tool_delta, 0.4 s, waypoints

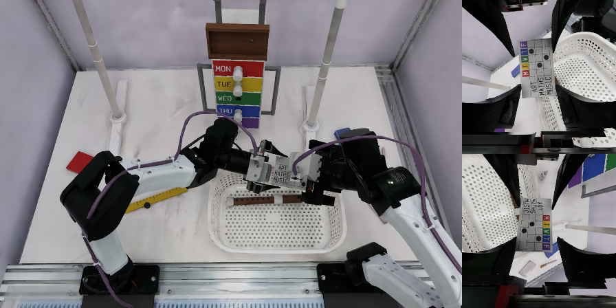R 188 758 390, -55 70 45, 17 -44 88, 89. L 109 785 413, 96 23 -15, -24 48 -84, 77. Camera 944, -2 86 51, 100 2 0

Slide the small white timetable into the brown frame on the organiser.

R500497497500501500501 L487500496501495496459
